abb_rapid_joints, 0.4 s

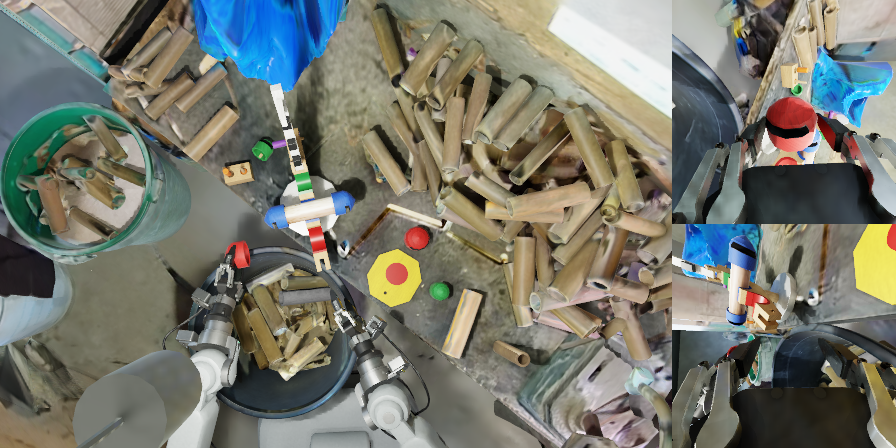R joints -78 68 -2 120 84 6 34, 427 -9 114, 79 38 -49, -31 -44 -84, 82. L joints 71 -60 -24 -114 -124 -14 -36, 538 245 145, 85 -15 -50, 51 9 85, 67. Camera 518 -3 1321, 8 0 -100, -2 -100 0
T_ROB_R: MoveAbsJ [-78.2,68.3,-2.1,119.9,83.9,5.7,33.9], vmax, fine, tool0;
T_ROB_R: g_MoveTo 81.9;
T_ROB_L: MoveAbsJ [71.1,-60.3,-24.2,-114.4,-124.4,-13.8,-36.4], vmax, fine, tool0;
T_ROB_L: g_MoveTo 67.0;

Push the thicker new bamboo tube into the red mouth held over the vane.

T_ROB_R: MoveAbsJ [-92.0,71.8,9.9,124.1,62.2,0.3,31.7], vmax, fine, tool0;
T_ROB_R: g_MoveTo 82.1;
T_ROB_L: g_MoveTo 25.9;
